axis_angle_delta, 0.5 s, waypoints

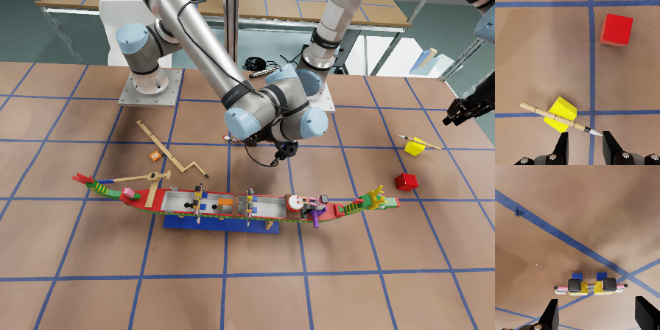R 322 85 75, -45 -44 -77, 70 -71 0, 70. L 356 748 220, 0 0 -100, 1 -100 0, 33. Camera 816 17 706, -50 7 -86, 2 100 6

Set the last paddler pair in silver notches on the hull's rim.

right position: -2.6 -2.5 -4.3; rotation: -0.71 0.71 0.00 14.2; gripper: 7.8
left position: 0.0 0.0 0.0; gripper: 3.3
